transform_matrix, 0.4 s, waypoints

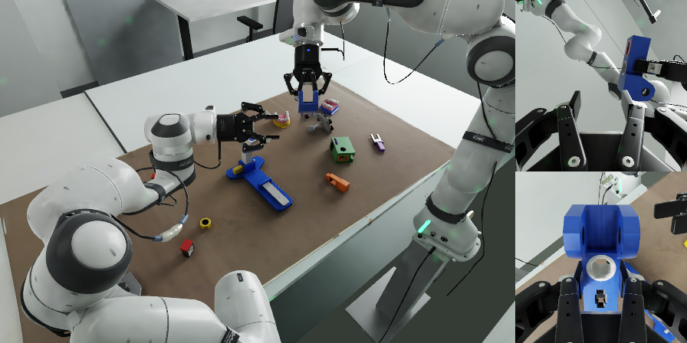R 369 -58 362, -54 39 -74, 65 76 -7, 37. L 366 60 339, -55 -84 -2, 65 -44 62, 55. Camera -175 522 868, 57 -42 -70, -59 -81 0
right matrix: -0.536 0.649 -0.539 0.369 0.520 0.757 0.395 -0.058 0.665 -0.069 -0.744 0.362; gripper: 0.037
left matrix: 0.530 0.649 -0.545 0.366 -0.327 -0.437 -0.838 0.060 -0.782 0.623 -0.019 0.339; gripper: 0.055

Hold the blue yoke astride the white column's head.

right matrix: -0.610 0.511 -0.606 0.348 0.312 0.858 0.409 -0.013 0.729 0.060 -0.682 0.375; gripper: 0.000
